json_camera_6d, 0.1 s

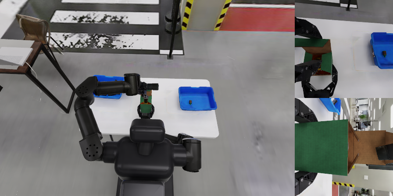R -10 49 1379, 3 -81 58, 100 2 -3, 93. L -1 -40 1248, 26 18 95, -3 98 -18, 57. Camera 1323, -1 -50 -86
{"right": {"position": [-0.010, 0.049, 1.379], "rotation": [-0.013, -0.585, -0.811, 0.999, 0.019, -0.029], "gripper": 0.093}, "left": {"position": [-0.001, -0.040, 1.248], "rotation": [0.964, -0.021, -0.265, -0.027, 0.984, -0.176], "gripper": 0.057}}

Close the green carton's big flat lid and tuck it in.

{"right": {"position": [-0.010, 0.049, 1.379], "rotation": [-0.013, -0.584, -0.812, 0.999, 0.020, -0.031], "gripper": 0.052}, "left": {"position": [0.000, -0.011, 1.238], "rotation": [0.963, -0.017, -0.270, -0.034, 0.983, -0.182], "gripper": 0.056}}
